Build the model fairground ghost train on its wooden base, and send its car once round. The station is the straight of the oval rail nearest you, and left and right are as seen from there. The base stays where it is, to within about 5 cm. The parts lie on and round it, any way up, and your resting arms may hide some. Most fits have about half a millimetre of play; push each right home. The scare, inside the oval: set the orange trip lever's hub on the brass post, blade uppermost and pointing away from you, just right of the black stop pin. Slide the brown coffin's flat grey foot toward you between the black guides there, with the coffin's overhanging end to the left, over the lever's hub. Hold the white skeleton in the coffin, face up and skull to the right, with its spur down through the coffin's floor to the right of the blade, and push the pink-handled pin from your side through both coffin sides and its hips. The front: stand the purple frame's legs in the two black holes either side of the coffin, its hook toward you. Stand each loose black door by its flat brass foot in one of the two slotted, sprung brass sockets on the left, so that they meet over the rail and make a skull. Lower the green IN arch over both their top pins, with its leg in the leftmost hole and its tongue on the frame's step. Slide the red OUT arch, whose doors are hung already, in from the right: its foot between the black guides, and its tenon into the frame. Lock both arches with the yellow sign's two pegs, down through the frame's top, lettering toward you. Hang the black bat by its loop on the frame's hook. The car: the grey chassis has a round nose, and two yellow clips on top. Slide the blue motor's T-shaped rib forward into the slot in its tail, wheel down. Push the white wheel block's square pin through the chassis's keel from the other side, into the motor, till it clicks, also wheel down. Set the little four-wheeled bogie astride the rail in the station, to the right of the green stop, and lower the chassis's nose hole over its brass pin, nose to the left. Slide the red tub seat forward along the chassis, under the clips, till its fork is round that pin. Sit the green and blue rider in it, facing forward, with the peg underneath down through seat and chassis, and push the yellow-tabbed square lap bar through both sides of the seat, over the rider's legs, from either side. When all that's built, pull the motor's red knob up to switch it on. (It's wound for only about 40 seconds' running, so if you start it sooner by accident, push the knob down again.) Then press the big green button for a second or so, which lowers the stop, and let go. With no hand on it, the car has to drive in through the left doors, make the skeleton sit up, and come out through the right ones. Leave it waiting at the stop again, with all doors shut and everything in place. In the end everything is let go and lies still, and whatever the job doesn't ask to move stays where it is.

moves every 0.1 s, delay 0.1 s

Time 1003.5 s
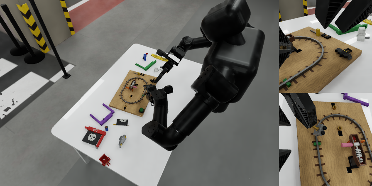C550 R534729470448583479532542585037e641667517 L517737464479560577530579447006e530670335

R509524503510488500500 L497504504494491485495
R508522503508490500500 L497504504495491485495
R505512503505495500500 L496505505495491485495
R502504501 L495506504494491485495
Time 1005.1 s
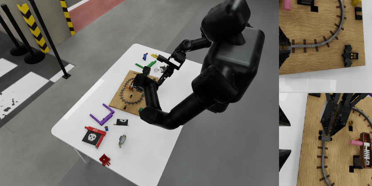C550 R537737471450585482519531593037e640667518 L513749470516586548593503464006e531678362

L498507500
L500507501499500499495
L500507501499499499495
L500507501499499498495
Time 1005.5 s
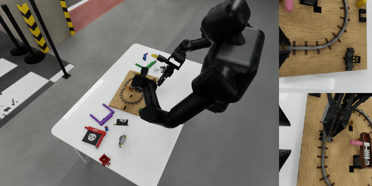C550 R537737471450585482519531593037e640667518 L513752470516587547594501466006e531678364

L501506500
L500503500
hold
hold
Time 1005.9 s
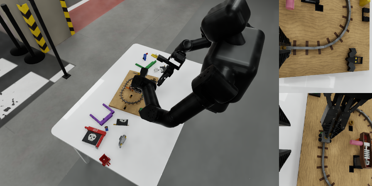C550 R537737471450585482519531593037e640667518 L513754470517587547594499466006e532678365

hold
L500501501
L500503501501500500495
L500505500
L501506499
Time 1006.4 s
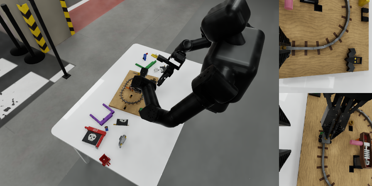C550 R537737471450585482519531593037e640667518 L513754470517586547594500466006e532678365

L500504500
hold
hold
hold
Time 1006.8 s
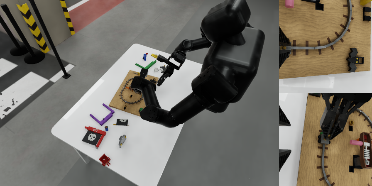C550 R537737471450585482519531593037e640667518 L513756470518586548594500466006e532679365

hold
L500503500
L500505499500501500495
L500504499
L500503499
hold
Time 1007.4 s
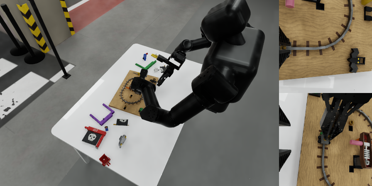C550 R537737471450585482519531593037e640667518 L512757470518586548594500466006e532679365

hold
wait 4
L500500500500500500514
L500500500500500500510
L500500500500500500508
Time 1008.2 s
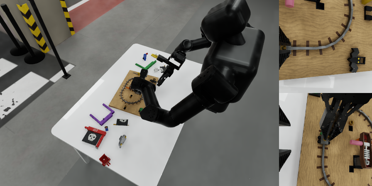C550 R537737471450585482519531593037e640667518 L513757470518586548594500465013e532679365

hold
hold
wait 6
L499494497
L498489494
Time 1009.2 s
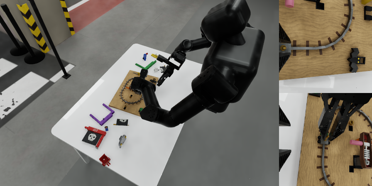C550 R537737471450585482519531593037e640667518 L513757470518586547594500465014e532678365

L494481488
L492476485
L491479477502495501540
L490485470504491501540
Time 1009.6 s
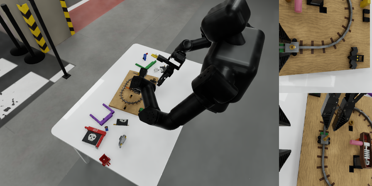C550 R537737471450585482519531593037e640667518 L510748464516586549595501467022e531677357

L492491465504490501540
L492493465504488501540
L493494464504487501537
L493496465504488501526
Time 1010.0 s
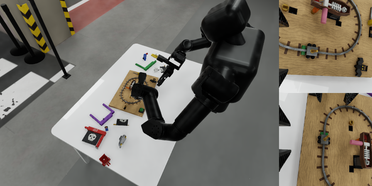C550 R537737471450585482519531593037e640667518 L507745452507583555598504481069e536678343

L492496465505487502514
L491497464505486502500
L494498469504488501500
L493499469504487501500e531500474
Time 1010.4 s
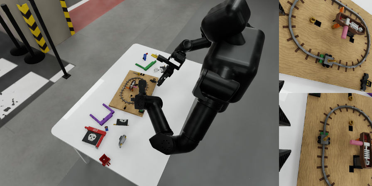C550 R537737471450585482519531593037e640667518 L504744437493579561600507502090e548677327

L492499466505486502500
L494501471504488501500
L494501471504488501500
L491500467505485502500
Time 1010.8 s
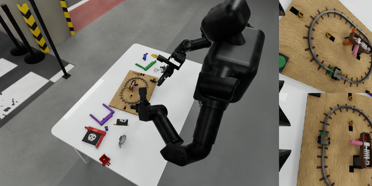C550 R537737471450585482519531593037e640667518 L501744427482575563598509518090e558677319

L495502472504488501500
L495503472504488501500
L491502467505486502500
L495504471504489501500
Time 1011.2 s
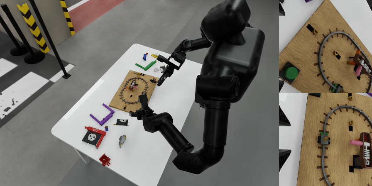C550 R537737471450585482519531593037e640667518 L498744414466569564592510538090e572675313

L494505471504488501500
L492505467505485501500
L494507470503488500500
L493507470503488501500
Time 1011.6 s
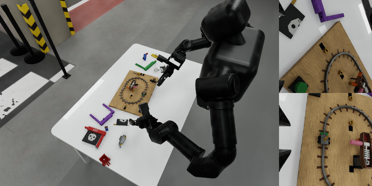C550 R537737471450585482519531593037e640667518 L496745405456565561585509552090e583674311

L491506467505486502500
L495509469504488501500
L493509469503488501500
L491508466504486502500
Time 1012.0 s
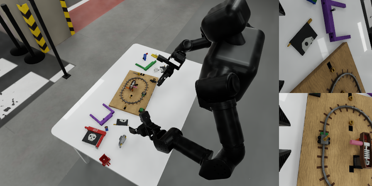C550 R537737471450585482519531593037e640667518 L493748393444560557575507566090e592673312

L493509467504487501500
L493511467504488501500
L491511464504488501500
L492513463504487501500
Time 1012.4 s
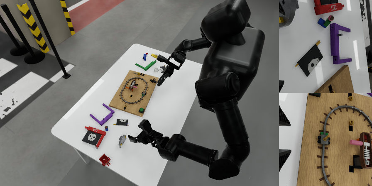C550 R537737471450585482519531593037e640667518 L490752379432555549560504580090e599674316

L495507477502492501500
L496507481501494500500
L493506480502494501500
L494508479502494501500
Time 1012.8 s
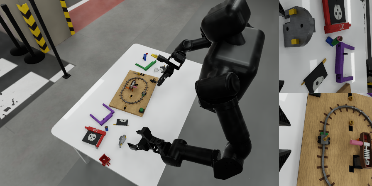C550 R537737471450585482519531593037e640667518 L488754372427553544553502585090e602675318

L495507483502495501500
L496505486501495500500
L497503491501497500500e496498496
L495502495e492499495
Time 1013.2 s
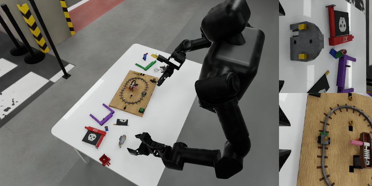C550 R537737471450585482519531593037e640667518 L486757365424551540546500589090e602676320

L495505498
L495505500500499500500
L494504501
L494505500
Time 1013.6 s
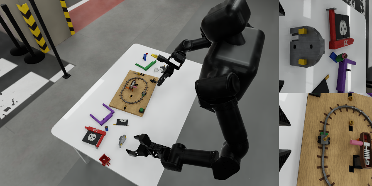C550 R537737471451585482519531593037e640667518 L484758365423551540546500589090e600677320

L495504500
L498502500
hold
hold
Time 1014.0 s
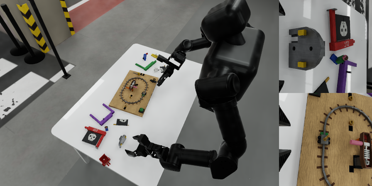C550 R537737471451585482519531593037e640667518 L483759365423551539546500589090e598678321

hold
L495503503
L491505505
L488506507
L489507506
L494505504
